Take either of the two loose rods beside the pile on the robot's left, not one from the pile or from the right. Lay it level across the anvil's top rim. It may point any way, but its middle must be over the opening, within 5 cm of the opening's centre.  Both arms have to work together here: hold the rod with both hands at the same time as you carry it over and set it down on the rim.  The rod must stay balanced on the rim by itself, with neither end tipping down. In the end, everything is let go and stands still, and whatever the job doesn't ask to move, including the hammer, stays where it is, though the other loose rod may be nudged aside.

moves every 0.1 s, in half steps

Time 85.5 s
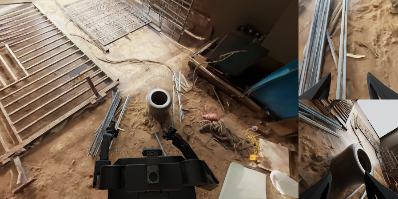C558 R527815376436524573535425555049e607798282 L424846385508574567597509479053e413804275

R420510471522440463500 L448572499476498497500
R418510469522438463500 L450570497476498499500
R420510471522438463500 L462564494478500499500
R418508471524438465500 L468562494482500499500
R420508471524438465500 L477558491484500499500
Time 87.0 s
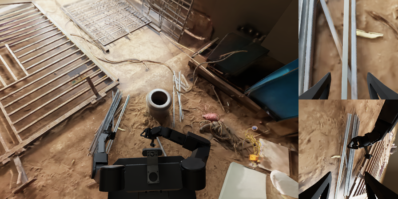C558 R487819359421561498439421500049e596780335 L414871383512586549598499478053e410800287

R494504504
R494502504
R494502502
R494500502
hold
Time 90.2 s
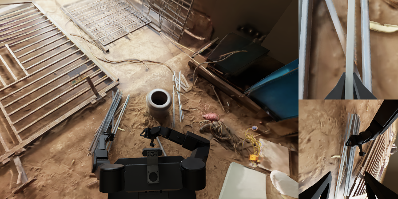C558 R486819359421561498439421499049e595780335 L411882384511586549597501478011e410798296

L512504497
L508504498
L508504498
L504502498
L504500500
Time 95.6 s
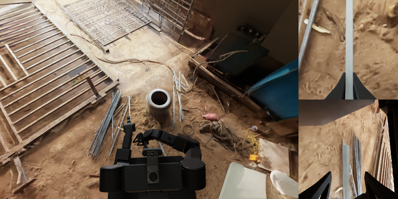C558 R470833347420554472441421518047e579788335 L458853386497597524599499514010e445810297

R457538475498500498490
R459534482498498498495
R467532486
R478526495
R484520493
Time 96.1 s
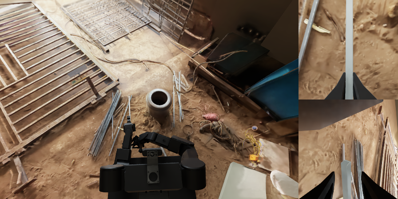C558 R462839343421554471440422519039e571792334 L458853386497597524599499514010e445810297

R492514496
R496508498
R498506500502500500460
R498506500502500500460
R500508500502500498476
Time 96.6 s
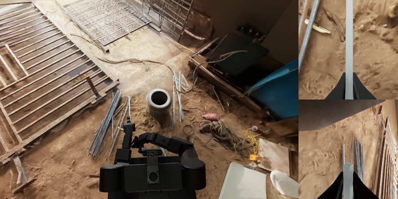C558 R461839343420553471441421518014e570792334 L458853386497597524599499514010e445810297

R500504500502500498487
R500504500502500498487
R500504500500500498487
hold
hold
hold
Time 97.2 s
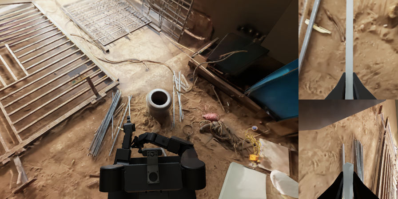C558 R461839343420553472441421518014e570792334 L457853386497597524599500514010e445810297

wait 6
R502494500 L500490500
R502486500502500500490 L500480500502500500491
R502468502506500502490 L502456504508500502491
R502454502510500503490 L506436508512500501491
R507444514516504505490 L516416527520506501491
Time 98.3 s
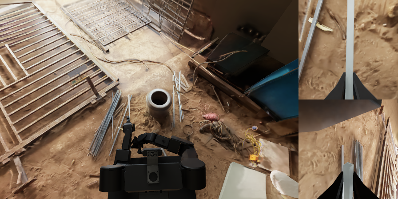C558 R461836341421556474439422516014e570792334 L457848385497597525599500514010e444810296

R512440527520508507490 L526404540524510501491e489492521
R520444539520512507490 L539406552526514502491e490488533
R521448551522516505490 L548406563528518502491
R525458560522518505490 L556416569526520502491
R528466564520520505490 L562428570524520499491
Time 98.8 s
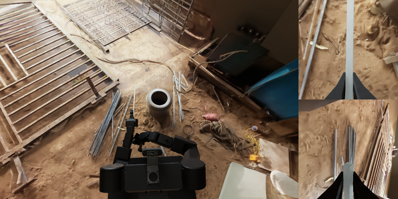C558 R464828350418557492442419510014e576790334 L465833395499592540600501502010e443807303

R534476570518522503490 L572442570522522497491
R538480572516522501490 L576452571518524497491
R538484576512522501490 L578458573514524497491e510468569
R539486580510524501490 L580464575512524497491e510462575
R535488584508526502490 L580470575510526499491
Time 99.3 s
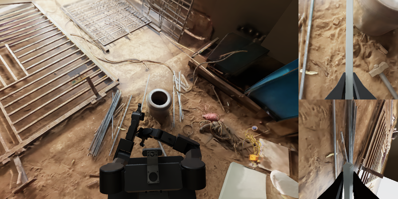C558 R471826366420558514443418512014e580789334 L481826411510586549598499482010e446801316

R535490586504526502490 L578478573508524498491
R539494588502526502490 L580488573502524498491
R539498588500526502490 L582492573500524500491
R537502584498524504490 L576498569500522500491
R535506580498524504490 L571504562500522502491e529424582
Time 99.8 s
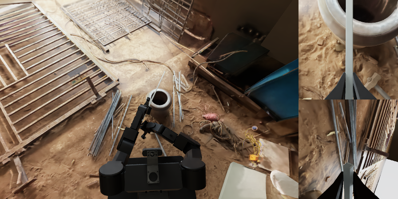C558 R478827383424558529446418521014e581789334 L496827425519586548593499464010e451790332

R530514568498520504490 L557514549498518502491e526428570
R523518557498518504490 L546518541498516504491
R520520541498512502490 L535520524498508502491
R512520527498506502490 L523518515
R509518519 L518512509
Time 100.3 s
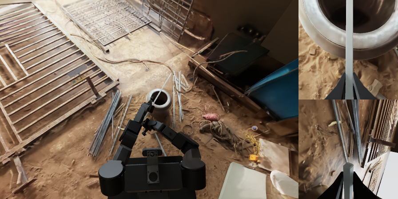C558 R481833392426558535449418528014e579790334 L503834432523587544590499456010e456778343

R511514517502506502490 L520508505
R513514515502506502490 L522506503
R511518511 L522510501e511478515
R511518511 L520510501e511478515
R510518509 L512514499500506502491
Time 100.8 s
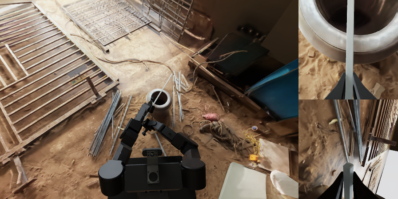C558 R482837394426557537451418528014e578790334 L504838434523586546589500455010e458774346

R510520505 L512516495
R512520503 L512518493
R512516501 L513516491
R510514499 L513514491
R510514497 L515514489
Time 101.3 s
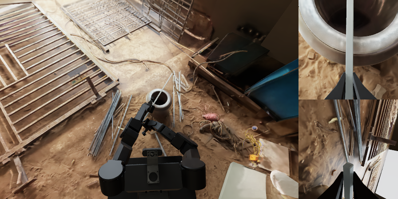C558 R481838395426556538451417527014e577790334 L504838435524585546589500454010e458773347

R510512497 L515514489
R510512497 L515512489
R510512497 L513512489
R510512497 L513512489
R508512496 L513512489
R506512496 L513512489
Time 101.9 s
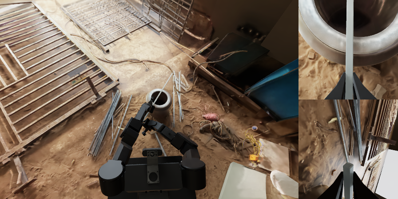C558 R482838395426556538451417527014e577791334 L504838435524585546589500454010e459773347

R506512494 L513512489
R506510496 L513512489
R506510496 L513512489
R506510496 L513512489
R506512496 L513512489
R506512496 L513512489
R506510496 L513512489
R506510496 L513512489
R506510494 L513512489
R506510494498500500531 L513512489496502500527
R504510494498500500531 L513512489496502500527
R504504498500500500524 L509512488496500500522
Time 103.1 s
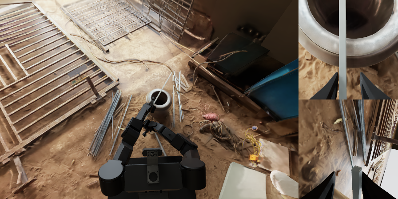C558 R483842394427558537451418530040e577792332 L507838434525585546589499454034e460772347

R496482508504498502506 L492512494
R495478512 L486512495
R495478512 L486508497
R495480510 L490508497
R506476504 L486494491
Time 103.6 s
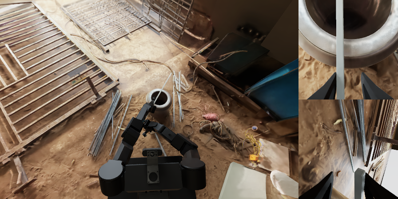C558 R483842394427558537451418530044e578791332 L507839434524586544589499454036e460773346

R518472499 L483482483
R535460488 L477454477
R541452476 L475430475508502496500
R544446470 L479416475512502495500
R540448466 L480414473510500495500
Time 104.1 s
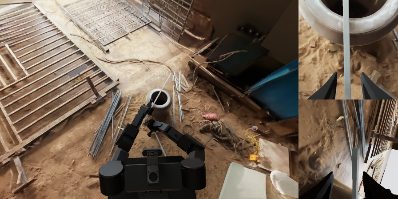C558 R493835391428559537449419529044e588789330 L501833425521588542589500454036e450784338

R528458472 L487428479508500494500
R517464479 L487444487508500494500e465508486
R503480486 L490466495506500496500e474500496
R495488490 L488484501506502502500
R494496494 L498494502
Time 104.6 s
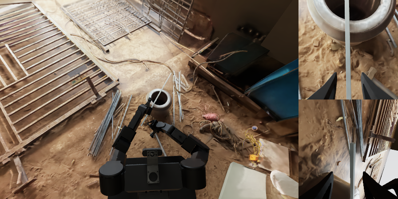C558 R498829388427558537449419528044e595787327 L498823422524586544589499454036e444787334

R494496494 L500494500
R494496494 L500494500
R494496494 L500494500
R494496496 L500494500
R496496500 L498496500
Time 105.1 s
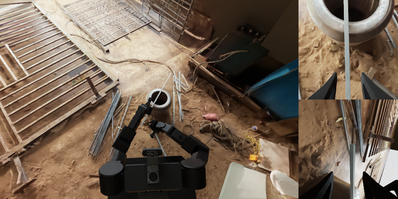C558 R498829387427557537450418528044e595788327 L499822422524586545589499454036e444787334

R496498500
L496502500
hold
hold
hold
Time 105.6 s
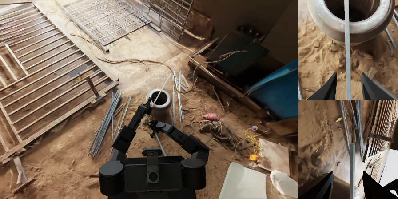C558 R498829387427557537450418529044e595788327 L498822422524586545589499454036e444787334

hold
hold
hold
hold
hold
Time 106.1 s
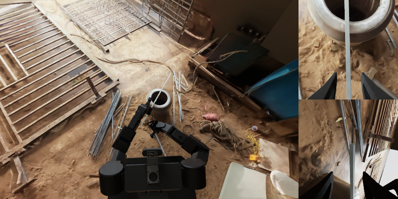C558 R498829387427557537450418529044e595788327 L498822422524586545589499454036e444787334

hold
hold
hold
hold
hold
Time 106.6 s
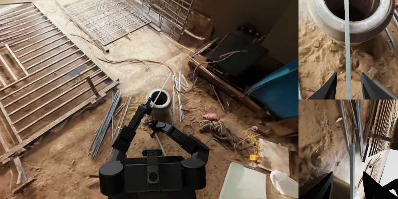C558 R498829387427557537450418529044e595788327 L498822422524586545589499454036e444787334

done
